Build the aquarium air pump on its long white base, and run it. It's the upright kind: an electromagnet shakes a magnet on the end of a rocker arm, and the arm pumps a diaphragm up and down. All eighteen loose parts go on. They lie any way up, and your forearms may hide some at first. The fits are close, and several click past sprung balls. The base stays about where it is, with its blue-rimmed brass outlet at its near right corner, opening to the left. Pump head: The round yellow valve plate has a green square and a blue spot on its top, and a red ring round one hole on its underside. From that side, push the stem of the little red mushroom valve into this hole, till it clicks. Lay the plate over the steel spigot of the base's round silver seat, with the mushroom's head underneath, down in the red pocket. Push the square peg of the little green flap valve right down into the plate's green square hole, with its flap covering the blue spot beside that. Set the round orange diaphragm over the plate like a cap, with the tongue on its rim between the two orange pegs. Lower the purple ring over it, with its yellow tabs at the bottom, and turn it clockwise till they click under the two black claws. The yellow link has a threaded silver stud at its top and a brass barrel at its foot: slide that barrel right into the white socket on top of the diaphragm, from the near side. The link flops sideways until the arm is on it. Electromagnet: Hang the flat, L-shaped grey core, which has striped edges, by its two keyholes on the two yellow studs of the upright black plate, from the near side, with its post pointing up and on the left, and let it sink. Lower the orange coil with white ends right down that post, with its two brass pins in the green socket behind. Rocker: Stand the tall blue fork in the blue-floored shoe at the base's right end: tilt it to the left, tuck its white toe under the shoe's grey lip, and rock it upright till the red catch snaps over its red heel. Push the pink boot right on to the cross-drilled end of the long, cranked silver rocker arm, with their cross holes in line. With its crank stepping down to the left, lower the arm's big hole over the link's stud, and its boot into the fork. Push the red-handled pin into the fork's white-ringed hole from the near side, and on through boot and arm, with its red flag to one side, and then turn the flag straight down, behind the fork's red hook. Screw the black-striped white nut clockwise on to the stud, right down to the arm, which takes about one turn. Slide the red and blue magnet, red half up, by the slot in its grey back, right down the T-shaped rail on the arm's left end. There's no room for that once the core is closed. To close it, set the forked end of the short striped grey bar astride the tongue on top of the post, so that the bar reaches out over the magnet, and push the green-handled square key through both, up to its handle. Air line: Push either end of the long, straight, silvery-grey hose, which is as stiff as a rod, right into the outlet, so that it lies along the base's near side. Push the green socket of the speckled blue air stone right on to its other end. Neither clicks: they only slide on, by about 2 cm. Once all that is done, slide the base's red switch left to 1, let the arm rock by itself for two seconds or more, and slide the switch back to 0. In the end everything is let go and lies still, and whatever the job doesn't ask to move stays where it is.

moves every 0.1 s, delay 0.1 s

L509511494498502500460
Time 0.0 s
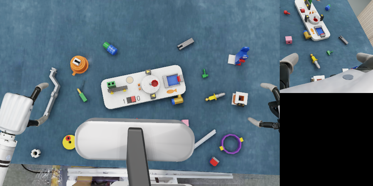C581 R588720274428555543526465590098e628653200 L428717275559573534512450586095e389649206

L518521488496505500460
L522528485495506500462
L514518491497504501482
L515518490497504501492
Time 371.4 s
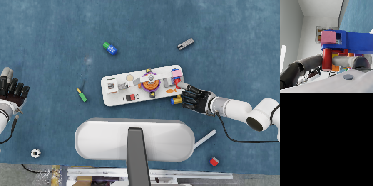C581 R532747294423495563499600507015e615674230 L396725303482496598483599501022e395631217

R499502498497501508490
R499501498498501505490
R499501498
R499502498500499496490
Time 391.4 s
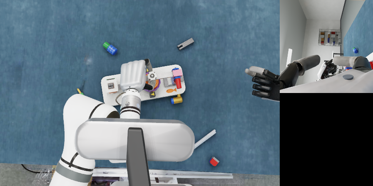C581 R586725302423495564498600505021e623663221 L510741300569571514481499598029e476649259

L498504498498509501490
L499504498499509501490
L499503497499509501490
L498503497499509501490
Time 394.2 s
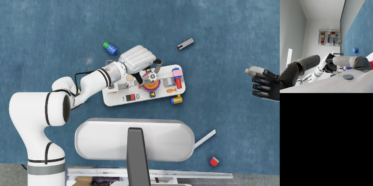C581 R586725302423495564498600505021e623663221 L510741300555571455564500577029e452646264

L498503499500508501490
L498503498500506501490
L498503498
L498503498
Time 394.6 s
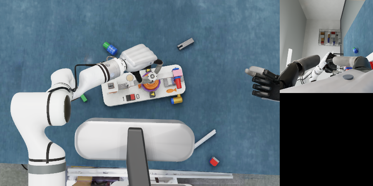C581 R586725302423495564498600505021e623663221 L510741300551571451569500572029e452648264

L498503498
L498503498
L498503498
L499503498
L499503498
L498503498
L498503498
L498503498
L498503498
L498503498
L499502499500500501521
L500501500500500500521
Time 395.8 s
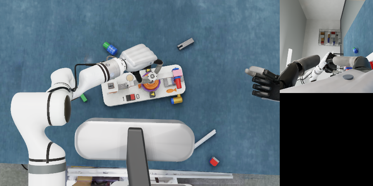C581 R586725302423495564498600505021e623663221 L510741300551571451570500572029e452648264

L499501500500497500517
L501498501500494499505
L502496501500489499500
L503495502501486499500
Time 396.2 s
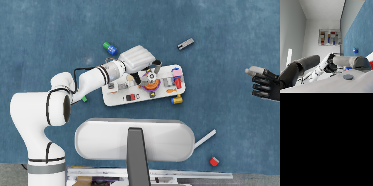C581 R586725302423495564498600505021e623663221 L508743300553572456564501577039e453647264

L503495501500483499500
L503495501500481498500
L504495501500480498500
L504496500500480498500
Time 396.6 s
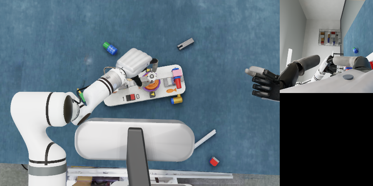C581 R586725302423495564498600505021e623663221 L508743300561572469545501589039e455645263

L505496499500481498500
L504496500500481498500
L504496501501481499500
L504496501501481499500
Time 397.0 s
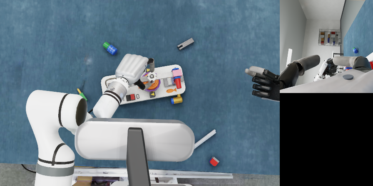C581 R586725302423495564498600505021e623663221 L508743300568572489515501599039e463646263

L504496501501481499500
L503496501501481499500
L504496501501481499500
L504496501501481499500
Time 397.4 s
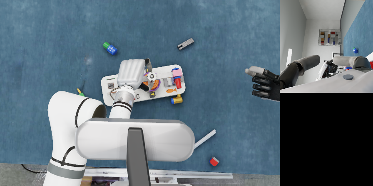C581 R586725302423495564498600505021e623663221 L508743300569572505491501600039e471649261

L504496503502481499500
L503496502502481500500
L502496502501481500500
L503496502501481499500
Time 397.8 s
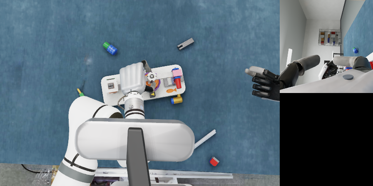C581 R586725302423495564498600505022e623663221 L509743299564572526462501592039e480653258

L503496503502480499500
L502497502501480499500
L501497502501482499500
L501497502501484500500
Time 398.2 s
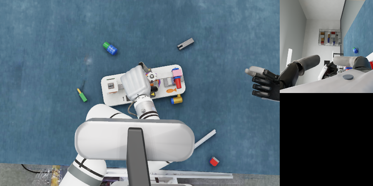C581 R586725302423495564498600505022e623663221 L509742300556572540441501581039e486657254

L501497501501487500500
L501496501501490499500
L500497501501495500500
L500497501
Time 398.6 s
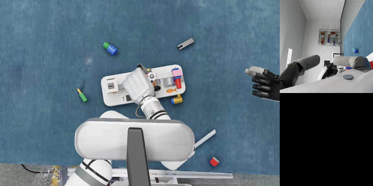C581 R586725302423495564498600505022e623663221 L510742300550572549429501571039e490659251

L500498501
L500497502
L500497501
L499498501
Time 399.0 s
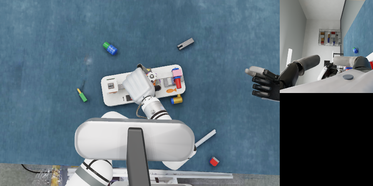C581 R586725302423495564498600505022e623663221 L510742300549572549429500570039e491660251

hold
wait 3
L500498500
L500497500502501501500
hold
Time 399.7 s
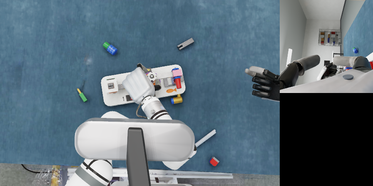C581 R586725302423495564498600505022e623663221 L510741300549571550429499570039e491659251

hold
hold
hold
L501501499500500500495
L501501500500500500495
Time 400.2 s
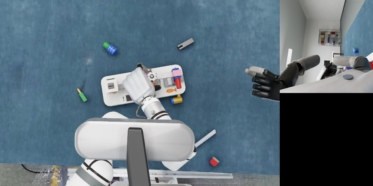C581 R586725302423495564498600505022e623663221 L510741300549571551429498571039e491660251

L500500500500500500495
L500500500500500500495
L500500500500500500495
L500500500500500500495
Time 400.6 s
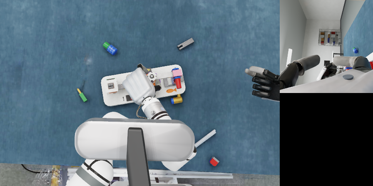C581 R586725302423495564498600505022e623663221 L510741300549571551429498571035e491660251

L500500500500500500495
L500500500500500500495
L500500500500500500495
L500500500500500500495
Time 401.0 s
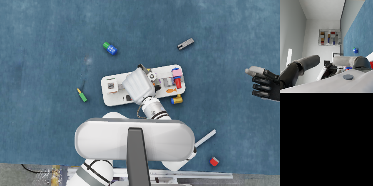C581 R586725302423495564498600505022e623663221 L510741300549571551429498571029e491660251

L500500500500500500495
L500500500500500500495
L500500500500500500508
hold
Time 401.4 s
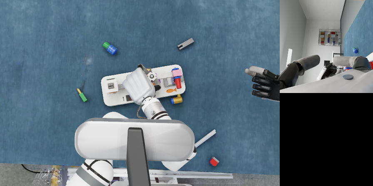C581 R586725302423495564498600505022e623663221 L510741300549571551429498571029e491660251

hold
hold
L500500500500503500500
L500500500500505500500
L500500501500510500500
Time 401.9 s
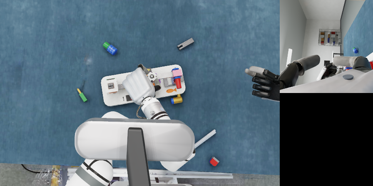C581 R586725302423495564498600505022e623663221 L510741300550571549432498573029e490659252

L500500500500513500500
L499500500499516500500
L499501500499517500500
L498501500500517500500
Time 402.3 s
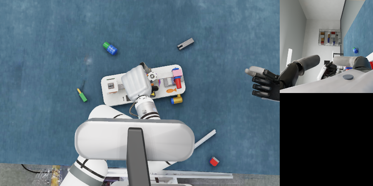C581 R586725302423495564498600505022e623663221 L510741300559571539446499584029e486656255

L499501500500518500500
L498501500500518501500
L498500499500517501500
L498500499499514500500
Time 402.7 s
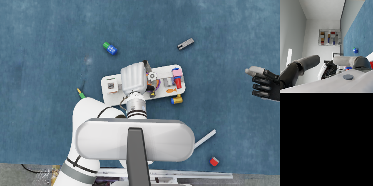C581 R586725302423495564498600505022e623663221 L510741300567571523469498595029e480652258

L499500500499510500500
L499500500500509500500
L499500500500509500500
L498501500500509500500
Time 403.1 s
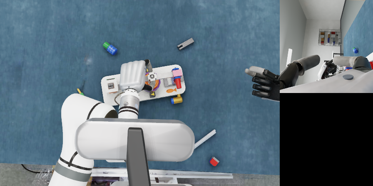C581 R586725302423495564498600505022e623663221 L510741300569571511486498599029e475650260

L499500500500508500500
L499500500500508500500
L499500500500509500500
L499501500500509500500
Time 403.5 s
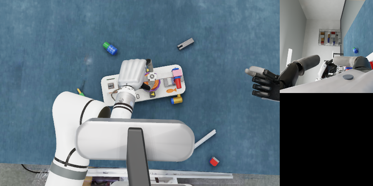C581 R586725302423495564498600505022e623663221 L510741300571571503498498600029e471648261

L499500500500509500500
L499500500500509500500
L498500501500508501500
L498500501500508501500
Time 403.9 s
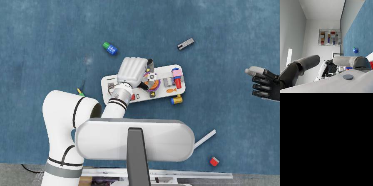C581 R586725302423495564498600505022e623663221 L509741300570571495509498600029e467647262

L499500501500509500500
L499500501500509500500
L499500501500508500500
L499500501500508500500
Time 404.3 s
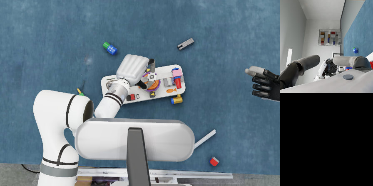C581 R586725302423495564498600505022e623663221 L509741300569571486521498598029e463646263

L499500501500509500500
L498500501500509500500
L498500501500509500500
L499500501500508500500
